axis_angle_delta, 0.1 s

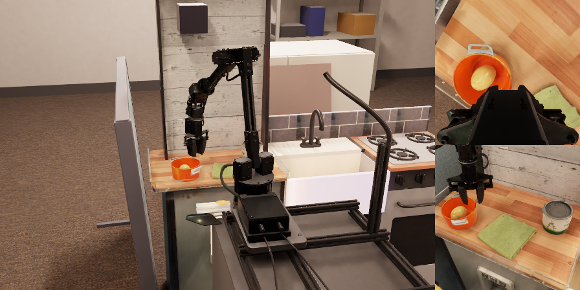R 272 108 71, -5 6 -100, 64 -76 -7, 23. Camera -921 231 561, 92 -14 -37, -16 -99 -1

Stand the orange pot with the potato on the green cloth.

position: 0.1 0.2 -1.9; rotation: 0.25 -0.96 -0.10 0.4; gripper: 2.2
